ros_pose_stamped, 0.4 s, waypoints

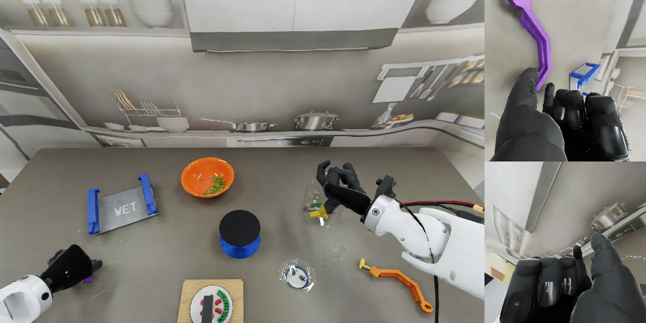R 579 -256 233, 97 -24 2, -24 -97 2, 28, tips -21 -132 176, -22 -177 176, -13 -137 112, 1 -131 102, 13 -132 90. L 389 399 26, 21 37 -91, 87 -50 -1, 32, tips -2 130 183, -4 177 182, 2 139 117, 13 138 106, 27 128 86. Camera 118 -33 696, 71 2 -70, 2 -100 -1
right_pose: {position: {x: 0.5794, y: -0.2560, z: 0.2328}, orientation: {x: 0.696, y: -0.078, z: 0.708, w: 0.094}}
right_gripper: {position: 0.0279}
right_thumb: {thumb_x: -0.0206, thumb_y: -0.1318, thumb_z: 0.1760}
right_index: {index_x: -0.0222, index_y: -0.1765, index_z: 0.1764}
right_middle: {middle_x: -0.0130, middle_y: -0.1367, middle_z: 0.1122}
right_ring: {ring_x: 0.0014, ring_y: -0.1309, ring_z: 0.1023}
right_little: {little_x: 0.0128, little_y: -0.1320, little_z: 0.0902}
left_pose: {position: {x: 0.3895, y: 0.3989, z: 0.0255}, orientation: {x: -0.844, y: -0.490, z: -0.187, w: 0.111}}
left_gripper: {position: 0.0321}
left_thumb: {thumb_x: -0.0016, thumb_y: 0.1303, thumb_z: 0.1834}
left_index: {index_x: -0.0040, index_y: 0.1773, index_z: 0.1821}
left_middle: {middle_x: 0.0021, middle_y: 0.1392, middle_z: 0.1171}
left_ring: {ring_x: 0.0131, ring_y: 0.1379, ring_z: 0.1065}
left_little: {little_x: 0.0268, little_y: 0.1283, little_z: 0.0864}

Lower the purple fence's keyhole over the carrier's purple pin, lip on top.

right_pose: {position: {x: 0.5795, y: -0.2560, z: 0.2330}, orientation: {x: 0.695, y: -0.079, z: 0.709, w: 0.093}}
right_gripper: {position: 0.0312}
right_thumb: {thumb_x: -0.0201, thumb_y: -0.1321, thumb_z: 0.1759}
right_index: {index_x: -0.0218, index_y: -0.1759, index_z: 0.1762}
right_ring: {ring_x: 0.0015, ring_y: -0.1309, ring_z: 0.1024}
left_pose: {position: {x: 0.3889, y: 0.3917, z: 0.0086}, orientation: {x: -0.842, y: -0.495, z: -0.185, w: 0.110}}
left_gripper: {position: 0.0000}
left_thumb: {thumb_x: 0.0081, thumb_y: 0.1383, thumb_z: 0.1794}
left_index: {index_x: 0.0035, index_y: 0.1632, index_z: 0.1762}
